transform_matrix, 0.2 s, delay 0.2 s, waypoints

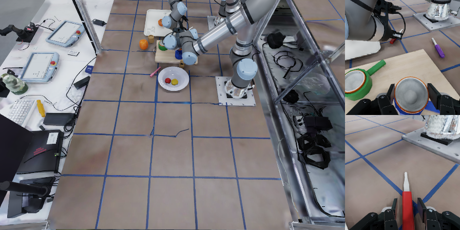R 331 -256 22, -54 -57 -61, -72 69 -1, 36. L 389 64 125, -25 -72 -65, -94 34 -1, 58. Camera 462 1122 1000, -2 -48 -88, -100 -1 3
right matrix: -0.429 -0.723 -0.541 0.331 -0.440 0.690 -0.575 -0.256 0.789 -0.009 -0.614 0.022; gripper: 0.036
left matrix: -0.229 -0.940 -0.254 0.389 -0.609 0.342 -0.716 0.064 0.759 -0.009 -0.651 0.125; gripper: 0.058

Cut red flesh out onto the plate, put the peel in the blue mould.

right matrix: -0.427 -0.726 -0.539 0.331 -0.438 0.688 -0.578 -0.256 0.791 -0.011 -0.612 0.021
left matrix: -0.225 -0.938 -0.263 0.385 -0.604 0.346 -0.718 0.056 0.765 -0.003 -0.644 0.079; gripper: 0.018
